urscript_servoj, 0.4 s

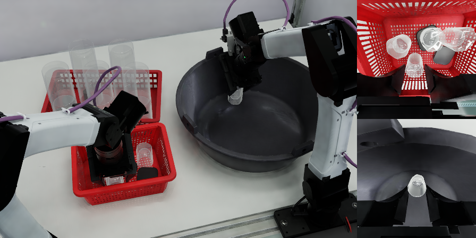R joints 9 101 64 -19 2 3, 403 -248 54, 56 4 -83, 8 -100 0, 40. L joints -48 81 46 -37 -17 -43, 195 127 45, 40 -2 -92, -4 -100 0, 50. Camera -434 140 885, 67 -18 -72, -26 -97 0
servoj([0.1534, 1.7610, 1.1096, -0.3309, 0.0359, 0.0579]) # right
rq_move(141) # right
servoj([-0.8369, 1.4202, 0.8067, -0.6545, -0.2949, -0.7499]) # left
rq_move(115) # left

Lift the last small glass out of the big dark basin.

servoj([0.1533, 1.7610, 1.1096, -0.3307, 0.0348, 0.0542]) # right
rq_move(255) # right
servoj([-0.8386, 1.4208, 0.8057, -0.6541, -0.2976, -0.7497]) # left
rq_move(114) # left
